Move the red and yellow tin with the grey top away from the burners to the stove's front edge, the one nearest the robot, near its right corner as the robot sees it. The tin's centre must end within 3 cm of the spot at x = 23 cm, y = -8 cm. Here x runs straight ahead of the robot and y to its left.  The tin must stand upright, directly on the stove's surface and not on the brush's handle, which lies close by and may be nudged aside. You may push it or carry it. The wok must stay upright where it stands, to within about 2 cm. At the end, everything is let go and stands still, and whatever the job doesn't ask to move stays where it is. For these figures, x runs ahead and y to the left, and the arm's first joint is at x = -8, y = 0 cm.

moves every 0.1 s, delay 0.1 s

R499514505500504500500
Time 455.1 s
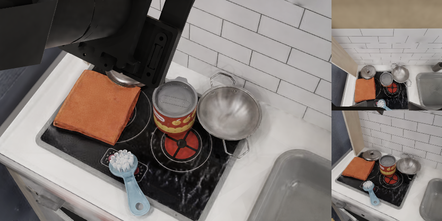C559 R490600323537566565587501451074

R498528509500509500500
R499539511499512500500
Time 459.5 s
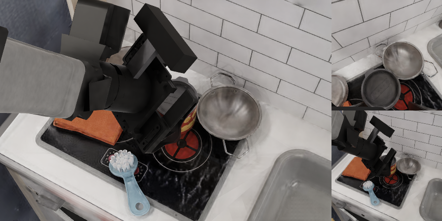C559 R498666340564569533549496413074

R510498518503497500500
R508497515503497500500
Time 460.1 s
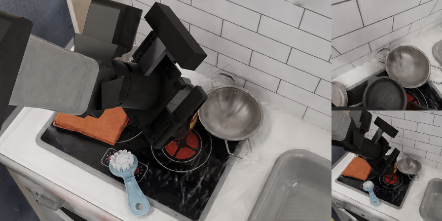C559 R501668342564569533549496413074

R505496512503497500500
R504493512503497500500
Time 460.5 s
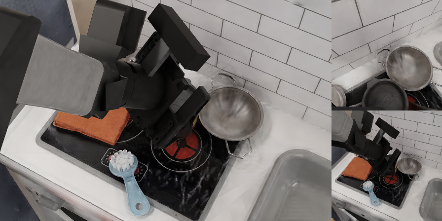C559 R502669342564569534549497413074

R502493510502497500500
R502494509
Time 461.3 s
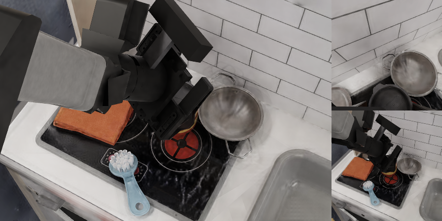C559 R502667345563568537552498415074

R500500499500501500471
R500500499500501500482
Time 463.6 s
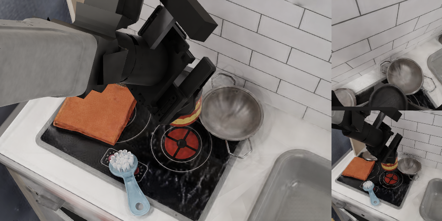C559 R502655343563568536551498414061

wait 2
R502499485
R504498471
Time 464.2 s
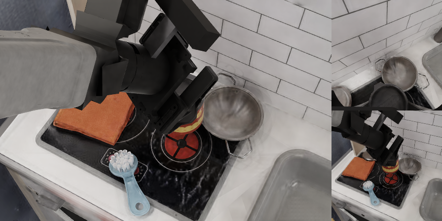C559 R504655336564569534549498413061

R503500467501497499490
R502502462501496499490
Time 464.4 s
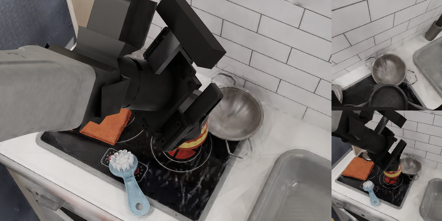C559 R504654330564568534549498413061

R501502473500496499490
R502504475501496499490
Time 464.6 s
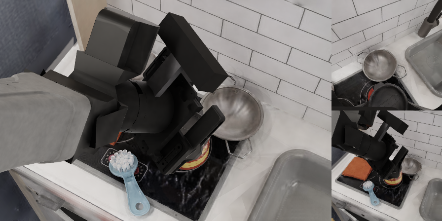C559 R505654322565569533548497412061

R502506474502496500490
R502510466501496500490
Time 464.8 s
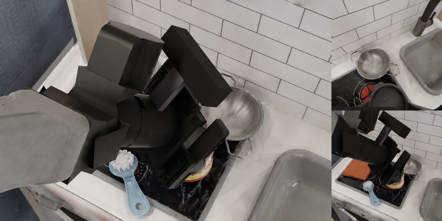C559 R505654319564568535549498413061

R502508473500497500490
R500513486501496499490
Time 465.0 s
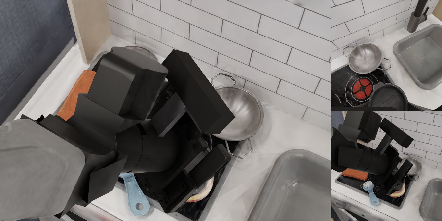C559 R506656313564569533548498412061

R499517495502495499490
R498521496502495499490
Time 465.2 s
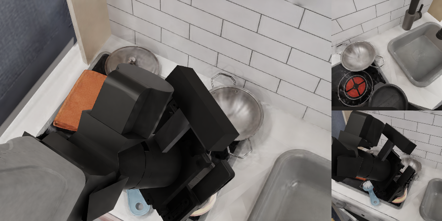C559 R506657310565568534549498413061

R499522495501496500490
R499520496500497500490
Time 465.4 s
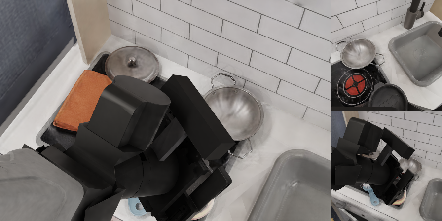C559 R506659309564568535549498413061

R499518499
R498516501
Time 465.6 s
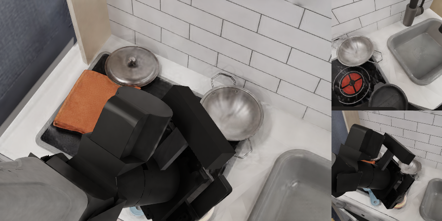C559 R506661308564568535550498413061

R498516501
R497517499
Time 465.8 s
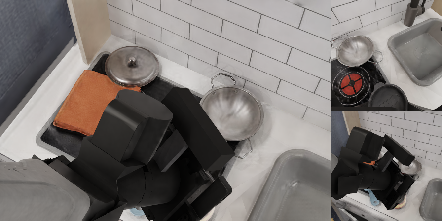C559 R506663309565567536550499413061

R497517499
R496518497498498501490
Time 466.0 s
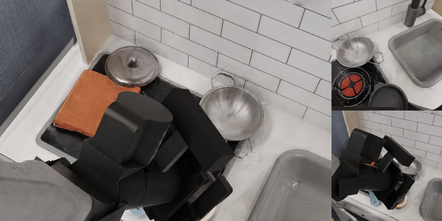C559 R507663310566566537550499413061

R494518495497498502490
R492518493496498503490
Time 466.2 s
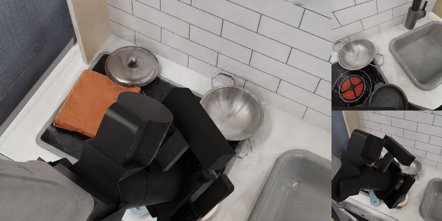C559 R508663311566564538550500414061

R491518491496498504490
R491518491496498504490
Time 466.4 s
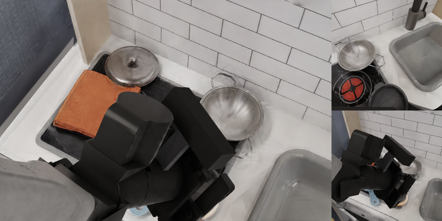C559 R508663311567564539550500414061

R491518491495498504490
R491517490495499505490
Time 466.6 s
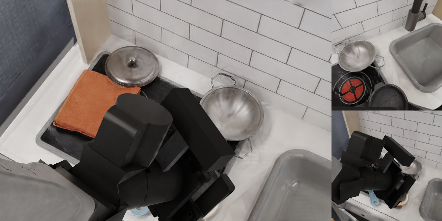C559 R508663311567563539550500414061

R490517489494499505490
R489516489494499505490
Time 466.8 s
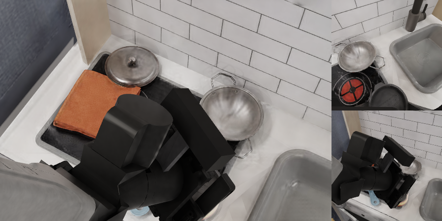C559 R508663311567563539551500414061

R490516489494499505490
R490516489494499505490
R490516489494499505490
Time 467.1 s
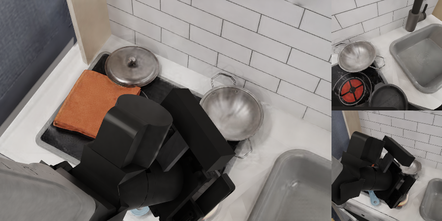C559 R508663311567562539551500414061

R489516489494499505490
R489516489494499505490
R500500500500500500490
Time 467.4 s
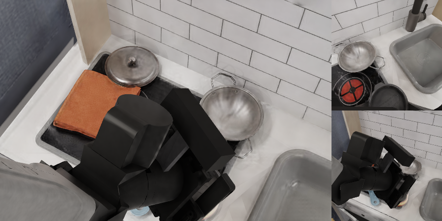C559 R508663311567562540551500414061

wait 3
R497498498
R495495497
R493495494
R491496493
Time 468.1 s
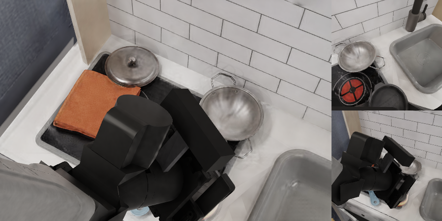C559 R508663311567562540551500414061

R491496493
R493499495
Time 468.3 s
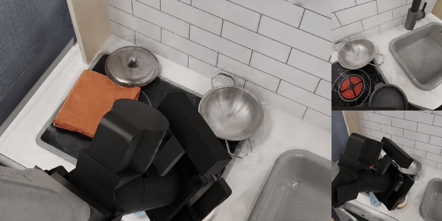C559 R507663310567563539551500414061

R494501496
R495502497
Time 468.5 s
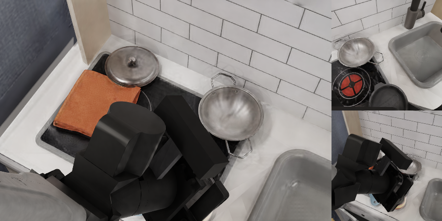C559 R506663309567563540551500414061

R495502498
R495502498
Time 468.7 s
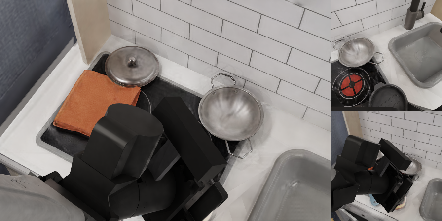C559 R506663309568562540551500414061

R495502498
R495502498
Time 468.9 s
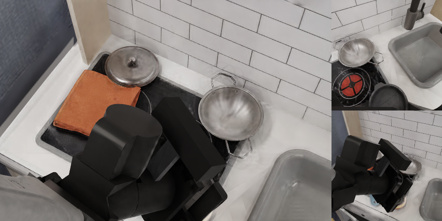C559 R506663309568562540551500414061

R495502498
R496502498
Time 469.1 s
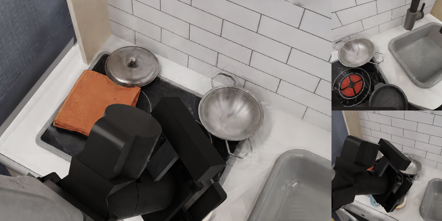C559 R506663309568561540551500414061

R496502498
R496502498
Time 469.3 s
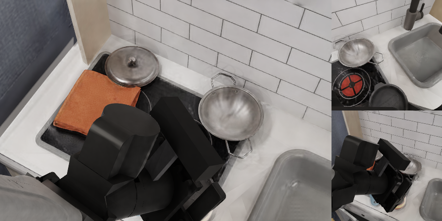C559 R506663309568561539550500413061

R497502498
R497502498
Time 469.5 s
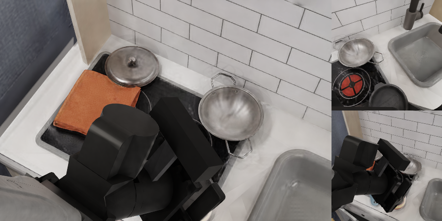C559 R506663309568561539550500413061

R498502498
R498502498
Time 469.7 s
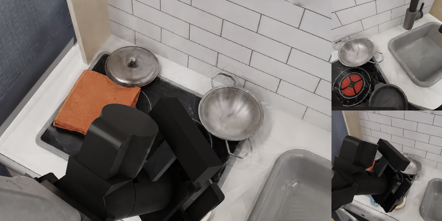C559 R506663309568562539550500413061

R499502498
R499501498
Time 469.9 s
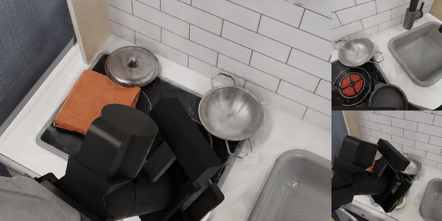C559 R506663309568562539550500413061

R499501498
R499502499
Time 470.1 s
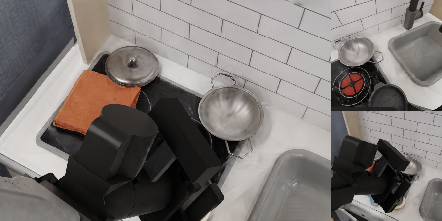C559 R505663309568562539550500413061

hold
hold
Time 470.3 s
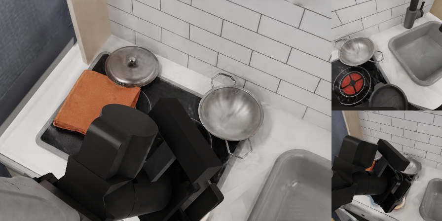C559 R505663308568562539550500413061

R500501499499500500514
R500501499499500500514
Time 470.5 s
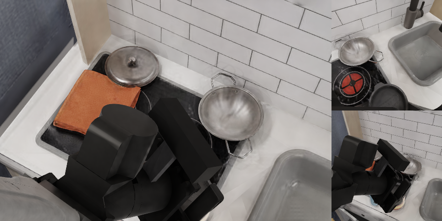C559 R505663308568562539550500413061

R500501499500500500512
R505495504502500498500
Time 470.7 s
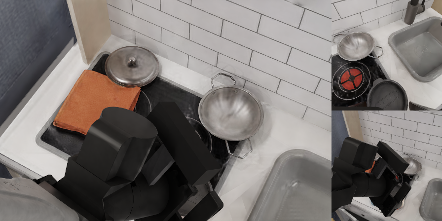C559 R503666306565566538551499414075

R510488511505501496500
R511487513506501495500
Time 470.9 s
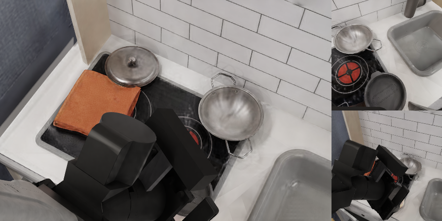C559 R502667305564568536551498414073

R511487513506501495500
R510487512506501495500
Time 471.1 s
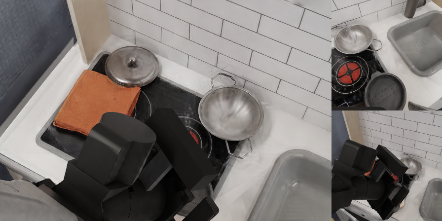C559 R503667306565567537551499414073

R503483506505501496500
R494480497503501497500
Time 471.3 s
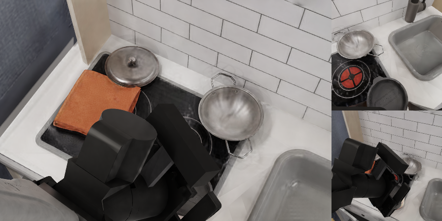C559 R504665308566564539551500414073

R485470489
R477464482
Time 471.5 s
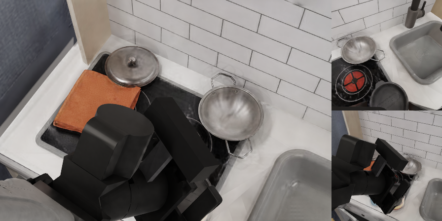C559 R504661309567561541552501414073

R475463475496502503500
R475465470492502505500
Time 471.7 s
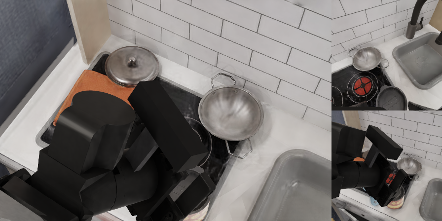C559 R501648309570555546553504415073

R481484473490503506500
R487499478490503506500
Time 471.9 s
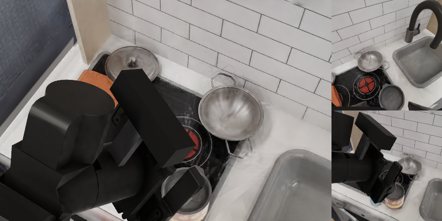C559 R499641308570555546553504415073

R490515480490502506500
R491518482490502506500
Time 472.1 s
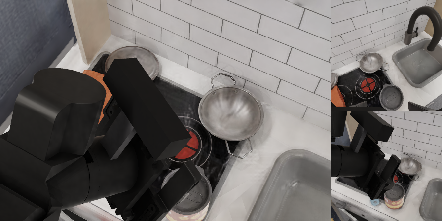C559 R498641306569558544552503415073

R493513487493502504500
R495510489495502503500
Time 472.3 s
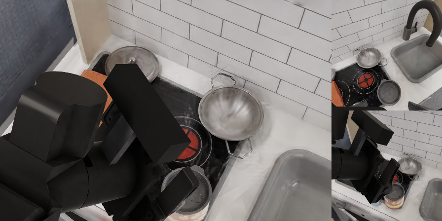C559 R497643305568560542552501414073

R496507493497501502500
R498504496
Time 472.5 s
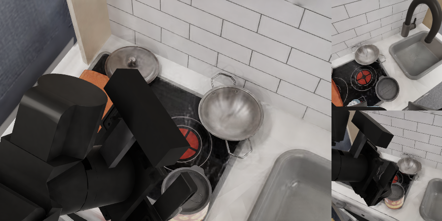C559 R496644303568562540551500414073

R499502498
R499501499
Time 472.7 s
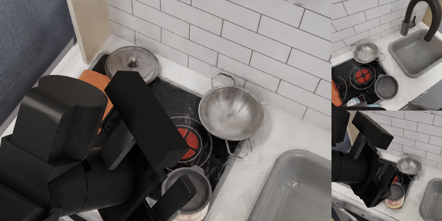C559 R496644303567563539551500414073

hold
hold
